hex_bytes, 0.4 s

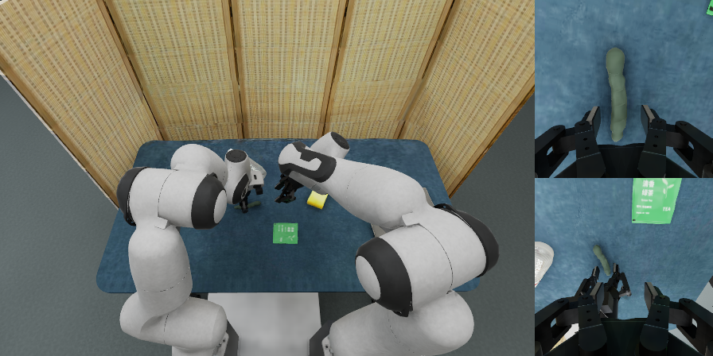R 35 902 562, -51 86 0, -2 -1 -100, 47. L -109 1081 615, 0 100 0, 21 0 -98, 47. Camera 1111, -1 82 57, 100 1 0

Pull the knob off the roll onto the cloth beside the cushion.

8008008008008008007278008008418008008007FD
